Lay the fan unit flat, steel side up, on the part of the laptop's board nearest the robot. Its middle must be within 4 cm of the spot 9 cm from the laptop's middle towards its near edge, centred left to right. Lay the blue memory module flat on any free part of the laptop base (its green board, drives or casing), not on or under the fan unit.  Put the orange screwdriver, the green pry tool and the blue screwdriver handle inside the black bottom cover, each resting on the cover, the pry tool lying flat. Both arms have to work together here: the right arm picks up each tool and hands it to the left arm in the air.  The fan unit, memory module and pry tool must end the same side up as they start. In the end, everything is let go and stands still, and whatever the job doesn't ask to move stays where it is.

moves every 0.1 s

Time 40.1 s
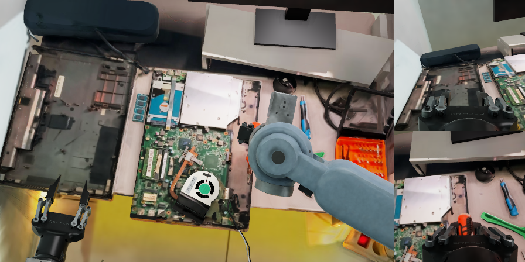C571 R531748336499590544598511481025e608676255 L442737310508541591597518484049e418673158

R465498517505503506490 L517501520504504504500
R480499512504503503490 L511501512502502502500
R478499510503502503490 L510501512502502503500
R473498515504503505490 L514501516503503505500
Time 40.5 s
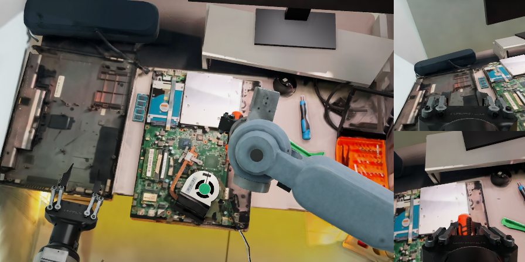C571 R521748342496587550596518478025e601681258 L447737316509538592595524480049e419678163

R465498517505503506490 L517501519503504505500
R480500510503502503490 L511501512502502502500
R479499510503502503490 L510500512502502502500
R473498516505504505490 L514501516503504504500
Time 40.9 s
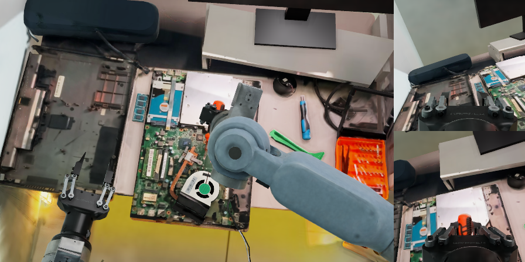C571 R512747348493583555594525475025e594685260 L453737321512535593593529477049e420683168

R464498516505504506490 L516500519504504505500
R479500509503502503490 L510501512502502503500
R478497508504502503490 L511501512502502503500
R471495511505503505490 L514501516503503505500e496511518
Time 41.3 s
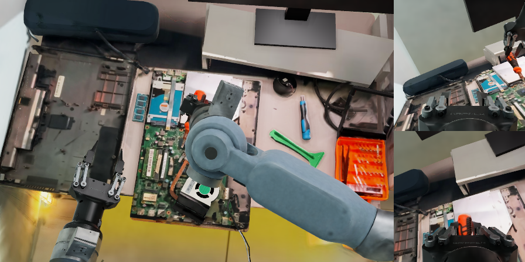C571 R501746353491579561591532473025e586688262 L458737327514532594590535475049e420687173

R461495509505503506490 L517501519504504505500e496513521
R479497506503502503490e480509498 L511501512502503503500
R478495500503502503490e482509495 L510501512502502503500
R476492499504504504490 L513501514503503504500
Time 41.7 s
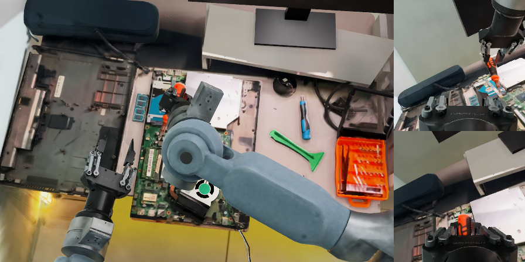C571 R491744356489574566588539471025e578692262 L464737332516529594587541473049e420691179

R470492496504503505490 L513501515503503503500
R477495497503502504490 L510501512502502503500
R485497497 L507500508
R488496497501501502490 L505500506501502501500e494503509
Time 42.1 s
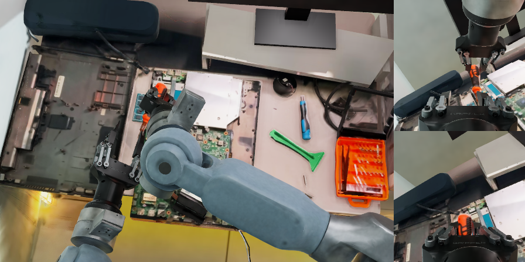C571 R483742355488571570585544470025e572694262 L468737336518527595585545471049e420693184

R489496497502501502490 L505500506501502502500e493502510
R488496496 L504500506
R490497496501501501490 L505500505501501501500
R492496498e497497506 L503501505
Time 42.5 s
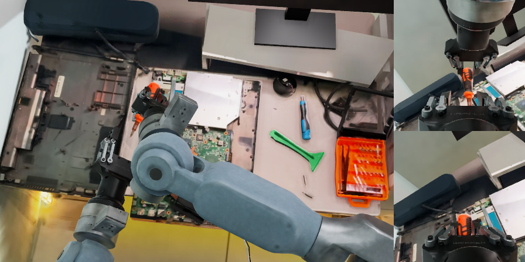C571 R479741354488569571584546470025e570694262 L469737338519526595583547470049e419694186

R492498497501500501490e499496507 L503501504501501501500
R494496500502500501490 L503499504
R495497499 L503500504501500501500
R495498499 L503500503
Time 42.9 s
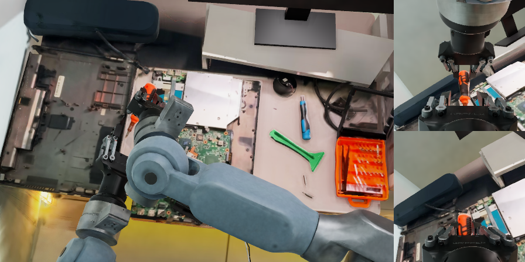C571 R478740354487568572583547470025e569694264 L470737339520525595583548470049e419695188

R495498498 L502501501e496500504
R498499499 Le495500503
R498499500
R498498500
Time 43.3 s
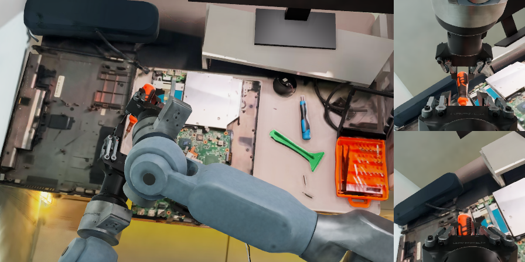C571 R477740354487568572583547470025e569694264 L471737339520525595583548470049e419695188

R498498500
R498498500
R498498500
R498498500
R498498500
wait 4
L500503507
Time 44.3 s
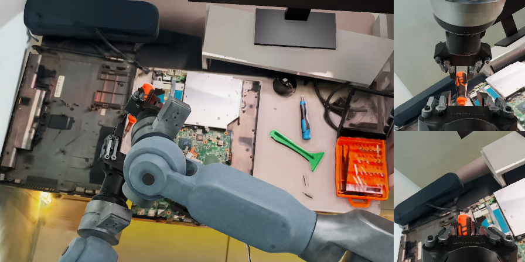C571 R477739354487568572583547470025e568694264 L470737340519525595583548471049e419695189

L500505514
L500507518
L501508518
L501507514
